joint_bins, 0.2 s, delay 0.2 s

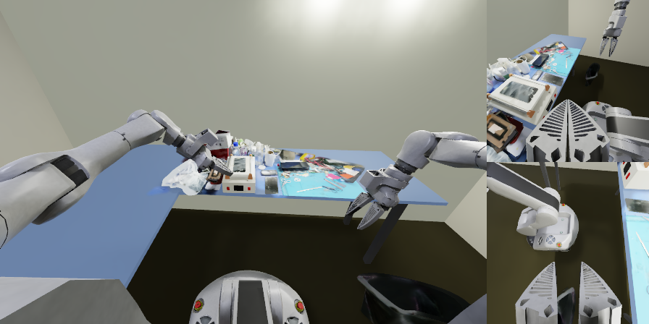R joints -12 -67 -88 -60 18 16 78, 250 -408 89, -3 34 -94, 100 7 -1, 60. L joints 27 42 49 -74 -20 32 -67, 400 88 201, 21 -68 -71, -96 -29 0, 0. Base. Camera -237 25 630, 86 1 -51, 1 -100 0

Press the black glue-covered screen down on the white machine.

128 128 128 128 128 128 128 126 128 128 128 128 128 128 128 0 136 127 130
